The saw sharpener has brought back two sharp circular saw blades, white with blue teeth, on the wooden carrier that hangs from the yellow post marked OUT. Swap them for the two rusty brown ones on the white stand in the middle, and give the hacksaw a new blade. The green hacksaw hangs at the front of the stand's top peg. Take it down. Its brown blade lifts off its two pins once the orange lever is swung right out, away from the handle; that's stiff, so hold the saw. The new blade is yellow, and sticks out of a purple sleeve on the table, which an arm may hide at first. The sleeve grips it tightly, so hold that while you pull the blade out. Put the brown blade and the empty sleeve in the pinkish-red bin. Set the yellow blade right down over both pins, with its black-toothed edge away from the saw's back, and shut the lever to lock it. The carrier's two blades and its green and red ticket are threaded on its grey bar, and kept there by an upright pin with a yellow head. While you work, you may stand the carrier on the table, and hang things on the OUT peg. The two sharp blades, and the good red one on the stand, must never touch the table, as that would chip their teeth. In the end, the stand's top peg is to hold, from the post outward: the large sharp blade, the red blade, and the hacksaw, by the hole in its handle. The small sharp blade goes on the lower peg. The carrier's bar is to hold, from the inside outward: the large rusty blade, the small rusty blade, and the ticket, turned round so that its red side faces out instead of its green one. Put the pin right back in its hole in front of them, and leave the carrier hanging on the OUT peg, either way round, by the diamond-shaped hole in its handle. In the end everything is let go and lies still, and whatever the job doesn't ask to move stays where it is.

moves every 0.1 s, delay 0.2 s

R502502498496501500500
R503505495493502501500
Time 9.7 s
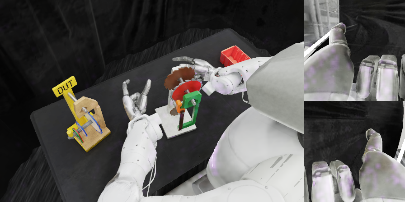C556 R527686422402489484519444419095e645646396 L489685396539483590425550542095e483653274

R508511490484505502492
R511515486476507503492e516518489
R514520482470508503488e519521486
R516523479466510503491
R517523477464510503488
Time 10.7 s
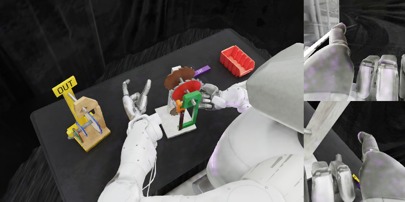C556 R541705402405489529514401507059e659656387 L489685396539483590425550542095e483653274

R520517474464511502488
R519514475465511503491
R516511474465512503488
R513508474465512503492
R509503474465512504494
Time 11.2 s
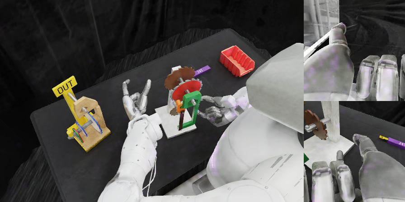C556 R552714388414513549526428565034e668658380 L489685396539483590425550542095e483653274

R505498475465512505500
R499493477466513506500
R495490478467514507500
R490487480467515508500
R487485484468516507500
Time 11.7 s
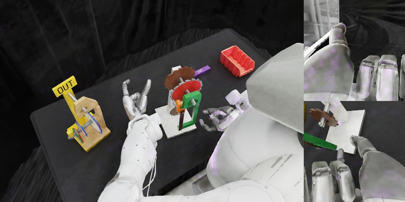C556 R553712373424540551549486586027e672659377 L489685396539483590425550542095e483653274

R487487488473514506500
R488489491478513505500
R492493495486509503500
R496496497492505501500
R498498499496503500500e501509490
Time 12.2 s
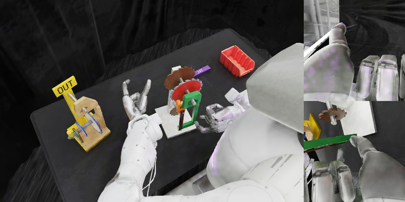C556 R547706367431556546568528568027e671664373 L489685396539483590425550542095e483653274

Re501507491
hold
hold
hold
R496503502
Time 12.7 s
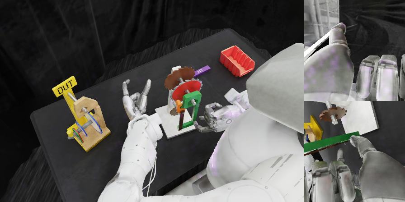C556 R547706367432557546570530565027e670667370 L489685396539483590425550542095e483653274

R491506504500499501500
R490506505
R491505505e493515488
R495503502500500500474e497514485
R499501499499501501474
R501501500500500500490
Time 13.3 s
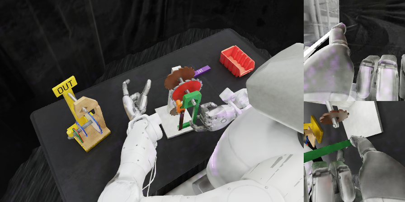C556 R542708369431557546569531565012e667671368 L489685396539483590425550542095e483653274

R500501501500500500491
R500500501500500500491e500505493
Re500505493
hold
hold
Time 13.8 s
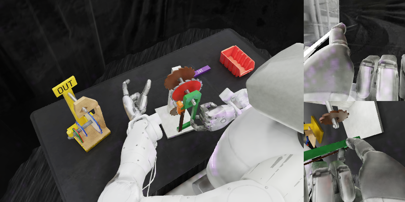C556 R542708369431556546569532565011e667673366 L489685396539483590425550542095e483653274

hold
hold
hold
hold
hold
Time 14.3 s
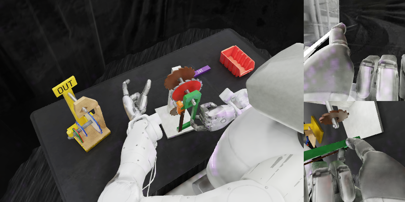C556 R542708369431556546569532565011e667673365 L489685396539483590425550542095e483653274

R500496499
R500491499
R499491499503497502491
R498492499507494504491
R497494497513489506491e502500499
R497495496519485508491e501499500
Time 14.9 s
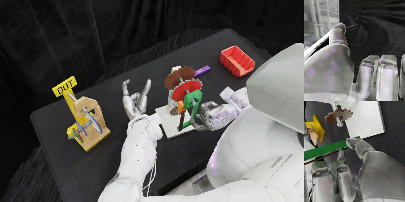C556 R542705368428552545565530570011e668672366 L489685396539483590425550542095e483653274

R502498502521487505491
R508500508521490501492
R513501513527490498492
R517501516533490497492
R517500519534489497492
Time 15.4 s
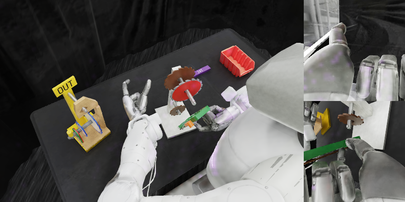C556 R544704370415530543546503589010e670669368 L489685396539483590425550542095e483653274

R515500521535489496492
R513498522535489496492
R511495522535489496492
R508492522535489496492
R506489521535489496492
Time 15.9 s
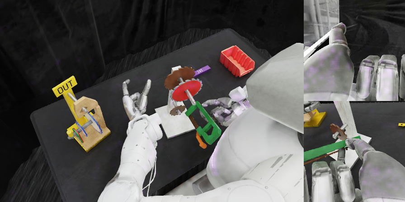C556 R552703383407506536524436573010e675658375 L489685396539483590425550542095e483653274

R503486519535490496492
R501484518535490497492
R499483516535490497492
R498482513535490496492
R498483510535490496492
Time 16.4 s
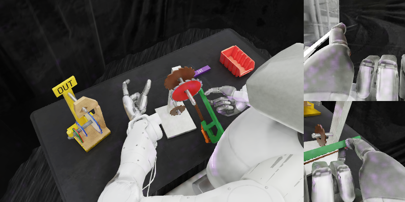C556 R554696394401494516509402518010e676650379 L489685396539483590425550542095e483653274

R498484508535491496492
R499488504535491494493
R500492501535491492493
R502499498535491490493
R504505496534491489500
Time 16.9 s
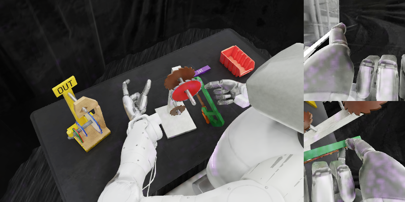C556 R553688397400502495501412452000e675645383 L489685396539483590425550542095e483653274

R507513494532492487500
R510520492532493485500
R500500500500500500500
R500500500500500500500
R504506497511497495500
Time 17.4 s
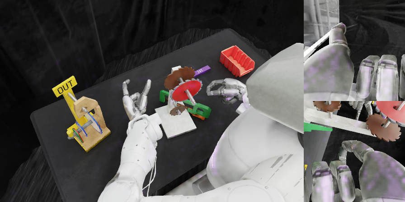C556 R555692395403521489496440420000e673643385 L489685396539483590425550542095e483653274

R501502499503499498500
hold
hold
hold
R498503501496499500514
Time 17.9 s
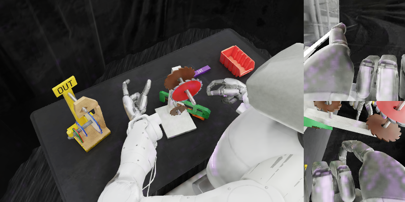C556 R556693394404527488496449414000e673643385 L489685396539483590425550542095e483653274

R497506501493498499506
R495513503486496497505
R492519505478493496505
R489523505472491495513
R488526506468490495512
R489525505467490495514
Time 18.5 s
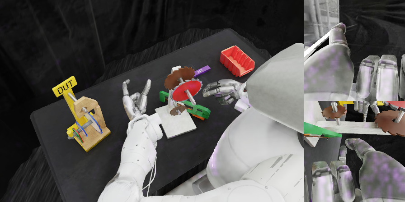C556 R552703396408526469499423437013e670644387 L489685396539483590425550542095e483653274

R490524504467491494509
R490518502473492495500
R491513500478493497500
R493508499485496498500
R495504498491497498500e485496508
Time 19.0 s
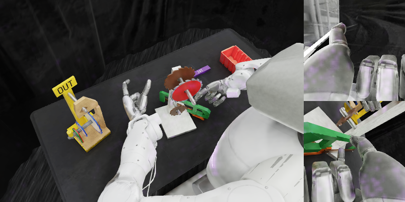C556 R547715398417510445496401488025e660649390 L489685396539483590425550542095e483653274

R498502499496498499500e491493507
hold
hold
hold
R495501497
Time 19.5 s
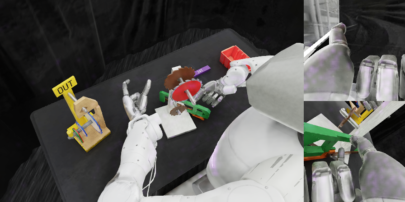C556 R546716398419507442494400495025e654649393 L489685396539483590425550542095e483653274

R489501493
R488501492
R489502493e489495506
R494501497500500501473e491491506
R499500501500500501473
R500500500500500500490
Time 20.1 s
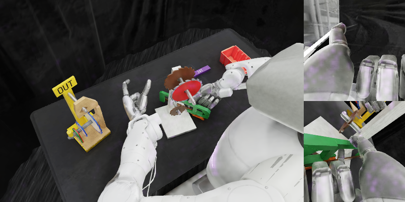C556 R541716394419507442495400495012e651649394 L489685396539483590425550542095e483653274

R500500500500500500490
R500501500500500500490
Re498494503
Re498494503
hold
hold
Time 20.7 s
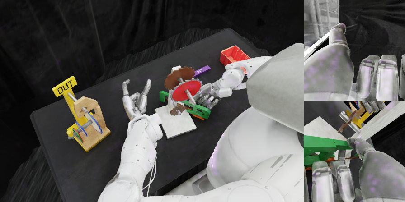C556 R541716394419506442496400495012e650647395 L489685396539483590425550542095e483653274

hold
hold
hold
hold
hold
